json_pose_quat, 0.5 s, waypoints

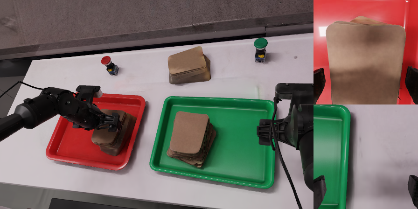R 257 -301 130, 35 -1 -93, -4 -100 0, 100. L 303 217 71, 16 -2 -99, -8 -100 1, 99. Camera 10 -212 716, 46 34 -82, 14 -94 -31
{"right": {"position": [0.257, -0.301, 0.130], "rotation": [0.003, 0.983, -0.022, 0.180], "gripper": 0.100}, "left": {"position": [0.303, 0.217, 0.071], "rotation": [0.006, 0.996, -0.038, 0.080], "gripper": 0.099}}

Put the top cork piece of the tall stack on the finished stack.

{"right": {"rotation": [0.004, 0.983, -0.021, 0.180]}, "left": {"gripper": 0.077}}
